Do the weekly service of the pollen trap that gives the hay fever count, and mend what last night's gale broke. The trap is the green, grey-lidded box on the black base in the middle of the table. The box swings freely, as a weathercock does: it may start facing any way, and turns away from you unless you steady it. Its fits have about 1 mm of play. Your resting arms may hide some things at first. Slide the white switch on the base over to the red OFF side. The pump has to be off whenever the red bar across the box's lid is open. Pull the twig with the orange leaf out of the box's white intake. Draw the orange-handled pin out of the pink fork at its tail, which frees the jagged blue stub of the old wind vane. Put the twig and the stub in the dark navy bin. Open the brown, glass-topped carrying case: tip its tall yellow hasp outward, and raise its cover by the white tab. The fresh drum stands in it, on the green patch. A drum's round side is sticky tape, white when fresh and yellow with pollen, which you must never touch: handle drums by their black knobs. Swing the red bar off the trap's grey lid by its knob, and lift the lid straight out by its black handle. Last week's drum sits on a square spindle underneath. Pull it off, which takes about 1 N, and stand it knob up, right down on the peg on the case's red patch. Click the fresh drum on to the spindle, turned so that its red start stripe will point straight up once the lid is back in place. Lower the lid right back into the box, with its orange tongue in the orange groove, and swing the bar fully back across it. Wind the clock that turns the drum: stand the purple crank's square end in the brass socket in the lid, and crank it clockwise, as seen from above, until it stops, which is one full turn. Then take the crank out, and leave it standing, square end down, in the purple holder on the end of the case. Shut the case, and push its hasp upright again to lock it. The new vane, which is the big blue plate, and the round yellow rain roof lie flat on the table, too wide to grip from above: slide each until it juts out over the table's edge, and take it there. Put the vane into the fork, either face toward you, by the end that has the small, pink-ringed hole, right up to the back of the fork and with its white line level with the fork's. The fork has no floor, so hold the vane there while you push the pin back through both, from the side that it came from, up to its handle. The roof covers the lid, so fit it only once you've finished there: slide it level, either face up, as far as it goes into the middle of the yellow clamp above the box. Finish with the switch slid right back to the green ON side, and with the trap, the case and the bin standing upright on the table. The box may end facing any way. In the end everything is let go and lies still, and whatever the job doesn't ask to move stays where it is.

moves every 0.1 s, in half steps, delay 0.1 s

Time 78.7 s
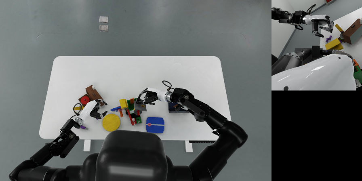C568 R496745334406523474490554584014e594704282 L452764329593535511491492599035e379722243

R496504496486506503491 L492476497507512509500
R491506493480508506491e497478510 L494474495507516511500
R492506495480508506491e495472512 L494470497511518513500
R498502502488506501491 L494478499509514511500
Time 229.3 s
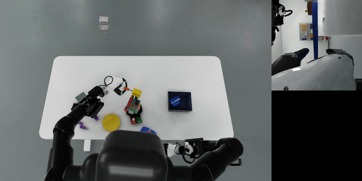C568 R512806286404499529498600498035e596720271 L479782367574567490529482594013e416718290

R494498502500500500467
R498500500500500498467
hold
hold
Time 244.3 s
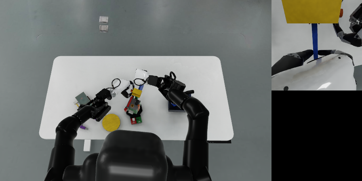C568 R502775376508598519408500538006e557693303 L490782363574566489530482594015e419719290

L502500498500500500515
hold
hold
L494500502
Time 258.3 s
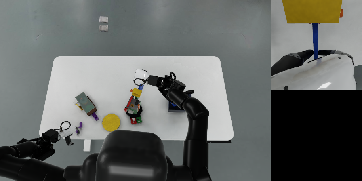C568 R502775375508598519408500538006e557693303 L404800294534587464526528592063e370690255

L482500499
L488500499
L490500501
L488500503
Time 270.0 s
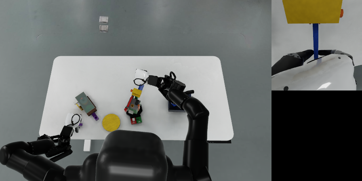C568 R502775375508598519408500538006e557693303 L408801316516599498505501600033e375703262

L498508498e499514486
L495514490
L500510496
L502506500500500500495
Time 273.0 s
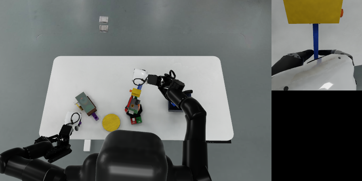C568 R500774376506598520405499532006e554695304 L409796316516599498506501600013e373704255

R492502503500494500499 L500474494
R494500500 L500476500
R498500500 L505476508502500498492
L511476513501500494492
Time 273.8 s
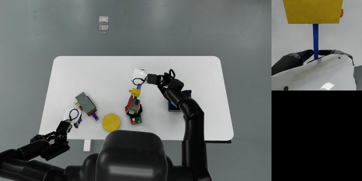C568 R499774377505598520404499529006e553696304 L412786318521598497507501600013e371700253

L506488503
L509486513500500494492
L515486515499500490492
L516482521501502490492
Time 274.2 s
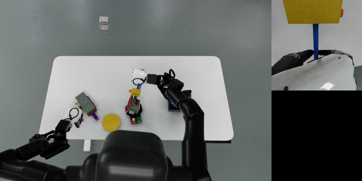C568 R499774377505598520404499529006e553696304 L415784319527596495507503600013e371699253

L516482521499502490492
L516482521499500490492
L518484521499500490492
L516486519499500492492
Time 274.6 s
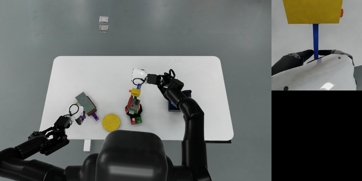C568 R499774377505598520404499529006e553696304 L419781322534594493508504600013e371698254

L518484521501502490492
L520484520501502488492
L518484519499500490492
L520484518499500490492
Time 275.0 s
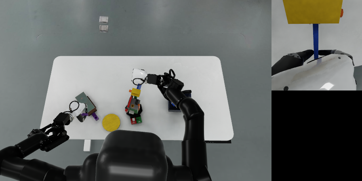C568 R499774377505598520404499529006e553696304 L422778325541591492509504599013e371698255

L522484520499500488492
L520484520499502488492
L515486517499502492492
L515486517499500492492
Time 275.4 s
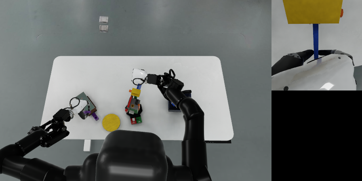C568 R499774377505598520404499529006e553696304 L426775328548587490511505599013e372699257

L521484516499500488492
L522484518499500488492
L520486518499502488492
L522484518501502488492
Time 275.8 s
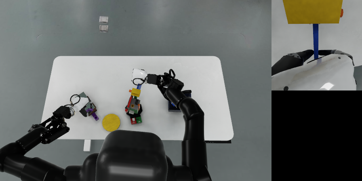C568 R499774377505598520404499529006e553696304 L430772331555582488511506599013e372699258

L522484518499500488492
L515490513499500492492
L515490513499500492492
L519486514499500488492
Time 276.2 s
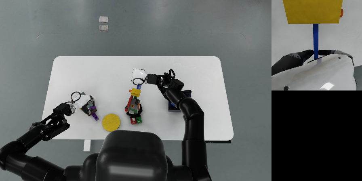C568 R499774377505598520404499529006e553696304 L434770333561578487512507599013e373701260

L523484516499502488492
L523486514499502488492
L523484516499500486492
L521486514499500488492
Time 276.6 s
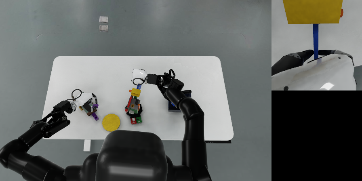C568 R499774377505598520404499529006e553696304 L439767336568572485514507599013e374702262

L521486514499502488492
L525486512499502486492
L525486514499500486492
Re506510500 L525488512499500486492
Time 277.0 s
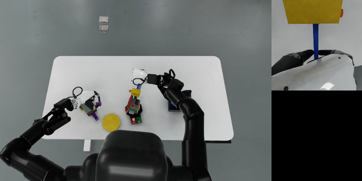C568 R499774377505598520404499529006e553696304 L443765338575565484515507599013e376704263

Re506510500 L525486512499500486492
L519490508497500490492
L521490508499502490492
L525488510499502486492
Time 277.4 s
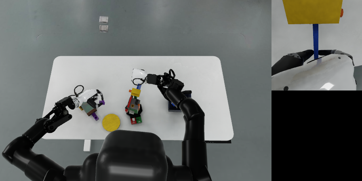C568 R499774377505598521404499529006e554697304 L448762339580557482516507598013e377706265

L527486510497500484492
L527488510499500484492
L527488508499502486492
L516494505499500492492
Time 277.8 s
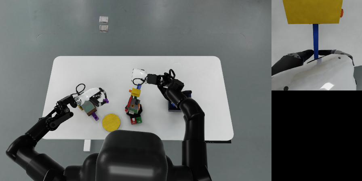C568 R499774377505598520404499529006e554697304 L453760341586548481518507598013e379708267

L516492505499500490492
L523490506497500486492
L526492504497502484492
L528492504497502484492
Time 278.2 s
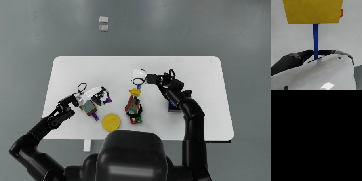C568 R499774377505598520404499529006e554697304 L457758342589540479519507598013e380710268

L526492504497500486492
L528492502497500484492
L528494500497502484492
L528496500497502484492
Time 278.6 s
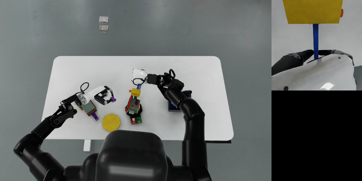C568 R499774377505598520404499529006e554697304 L463756342593529478521507597013e383713269

L528492500497500484492
L526494498497500486492
L526496498497500484492
L526496500497500484492
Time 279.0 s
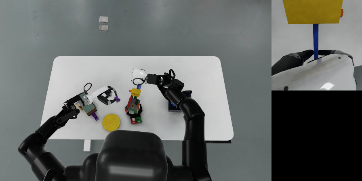C568 R499774377505598520404499529006e554697304 L468754341595519476523507597013e386716270

L528496498497500484492
L526494498499500484492
L524496498497502486492
L516498499497500492492
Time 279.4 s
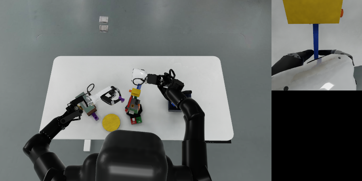C568 R499774377505598520404499529006e554697304 L473753341597507475525506597013e388720271

L516498499499500492492
L516496499499500490492
L516498499497500490492
L516498499497500492492
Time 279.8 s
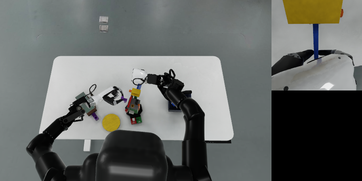C568 R499774377505598520404499529006e554697304 L476752341597501475525505597013e391722271

L514500499497500492492
L512498499499500492492
L510500497500500494492
L510500499498500494492
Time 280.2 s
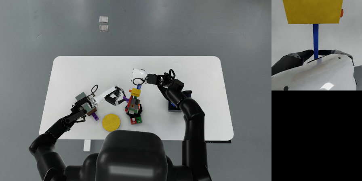C568 R499774377505598520404499529006e554697304 L479751340596495474526505596013e393724271

L508500501
L506500500500500496492
L506498500
L506500500500500496492
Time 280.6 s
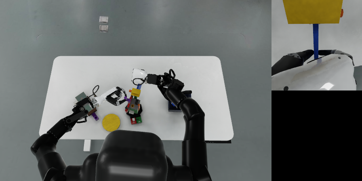C568 R499774377505598520404499529006e554697304 L481751340596492474527505596013e394725271

L506500500
L506502500498500496492
L506500500
L506500500500498496492
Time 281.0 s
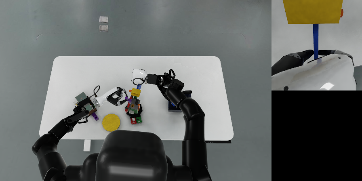C568 R499774377505598520404499529006e554697304 L482751339596490473527505596013e395726272

L506500500
L508500499500500496492
L506498500
L506500500498500496492
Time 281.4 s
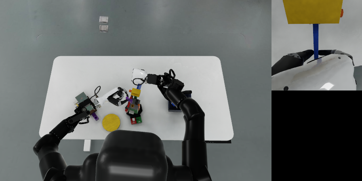C568 R499774377505598520404499529006e554697304 L483751339596487474527504596013e396726271

L506500500
L506500500500500496492
hold
hold
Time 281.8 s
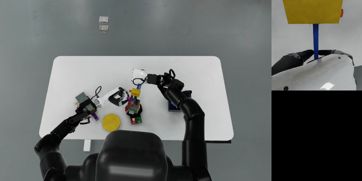C568 R499774377505598520404499529006e554697304 L484750339595485474527504596013e396727272

hold
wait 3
R498500500500498500499 L500506500
R496500500 L500510500498502500492
R496500502500496500498 L502512498
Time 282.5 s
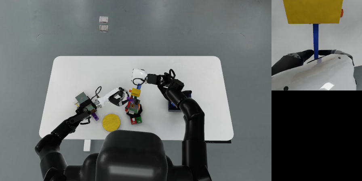C568 R499774377505598520404499528006e553697304 L484751339595484474527504596013e397727272

R496500502 L502510498498504500492
R496502500 L502508500
R496502500500498500498 L502506502
R496500502 L504506498
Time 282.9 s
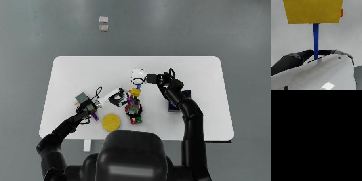C568 R498774377505598520404499527006e552698304 L484753339595484472529505596013e398728272

R498500502500498500498 L502506498500504500492
R498500500 L500506500
L502504502
L502504500
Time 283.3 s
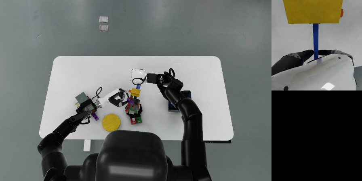C568 R498774377505598520403499525006e552698304 L484755339594484471530506595013e399728273

L502506500
L502506500
L502504498
L502504500
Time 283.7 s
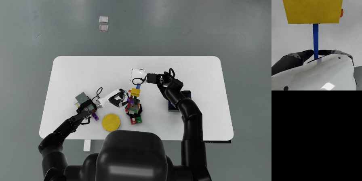C568 R498774377505598520403499525006e552698304 L484756339594484471530505595013e400728273

L502506500
L502506498
L502504498
hold
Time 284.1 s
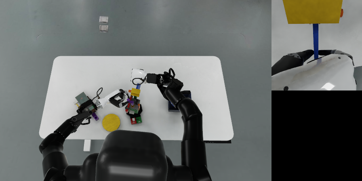C568 R498774377505598520403499525006e552698304 L484757339594484471530505595013e400729273

hold
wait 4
L500504500
L498506498
L500504498
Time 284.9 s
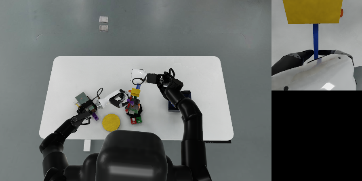C568 R497774377505598520403499525006e552698304 L484757339594484471531505595013e401729273

L500506498
L500508498
L500508500
L500508500
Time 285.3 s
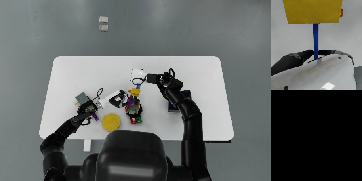C568 R497774377505598520403499525006e552698304 L484758338594484471531505595013e401729273

L500506498
L500504498
L500506500
L500508500
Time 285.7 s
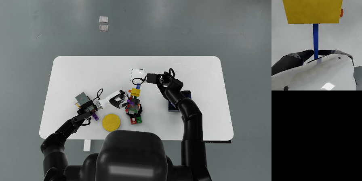C568 R497774377505598520403499525006e552698304 L484759338594484471531505595013e402730273

L500508500e507510493
L500504500e507510493
L502508498496500500492
L502508500
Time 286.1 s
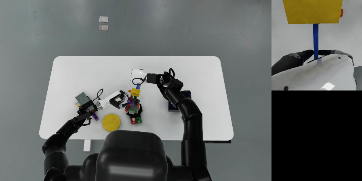C568 R497774377505598520403499525006e552698304 L484761338594484470531505595013e403731273

L500504502
L500504502
hold
hold
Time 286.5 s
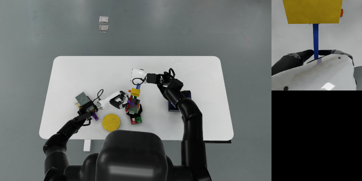C568 R497774377505598520403499525006e552698304 L484762339594484471531506595013e403731273

hold
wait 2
L500500500500502502514
L500500500500502502512
L500500500500500500506
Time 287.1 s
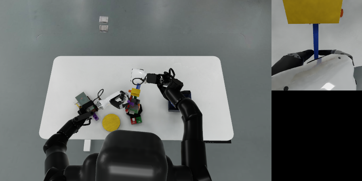C568 R497774377505598520403499525006e552698304 L484762338594484470531506595014e404731273

hold
hold
hold
hold
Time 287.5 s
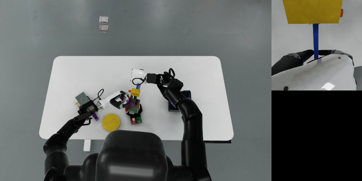C568 R497774377505598520403499525006e552698304 L485762338594484470532507595016e403731273

hold
L498500500507502513500
L498500500512506527500
L496496502517506533500
L496494504519506533500
L498496502517508533500
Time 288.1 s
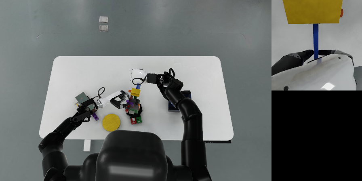C568 R497774377505598520403499525007e552698304 L485763338594505466534505594016e399727274

L498494502517508533500
L498492502517506531500
L498494502517506531500
L498496502519508533500
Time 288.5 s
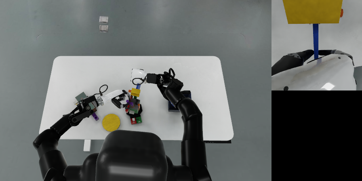C568 R497774377505598520403499525007e552698304 L485763338588530464537503593016e396722277

L498494504519508533500
L500492504517506531500
L500492502517508533500
L500494500517508533500
